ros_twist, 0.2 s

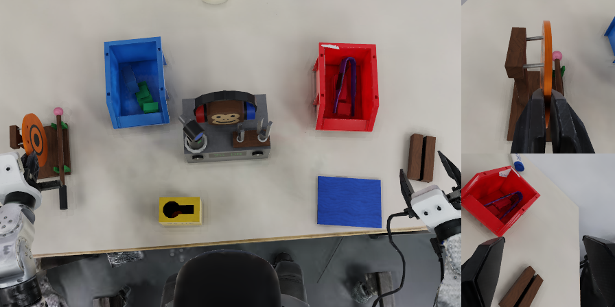R 259 -329 182, 95 17 -26, 30 -74 60, 62. L 310 371 108, 87 12 -48, 14 -99 1, 5. Camera 89 -1 922, 26 0 -97, -2 -100 0

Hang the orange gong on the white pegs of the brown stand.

right_twist: {linear: {x: 0.000, y: 0.000, z: 0.000}, angular: {x: 0.00, y: 0.00, z: 0.00}}
right_gripper: {position: 0.063}
left_twist: {linear: {x: -0.003, y: 0.011, z: -0.002}, angular: {x: 0.00, y: 0.00, z: 0.00}}
left_gripper: {position: 0.000}
